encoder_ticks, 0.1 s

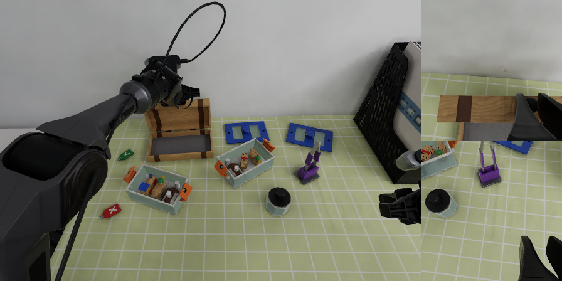R joints 5 50 -32 1 41 -1, 225 -279 164, 57 5 -82, 9 -100 0, 21. L joints -21 125 -105 25 38 -39, 564 157 147, 69 4 -73, 6 -100 0, 15. Camera 13 42 567, 67 2 -74, 0 -100 -3
2099,2618,1683,2058,2515,2034,21,1814,3465,850,2334,2476,1603,15

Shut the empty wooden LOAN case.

2099,2618,1683,2058,2515,2034,21,1792,3386,983,2362,2456,1552,1
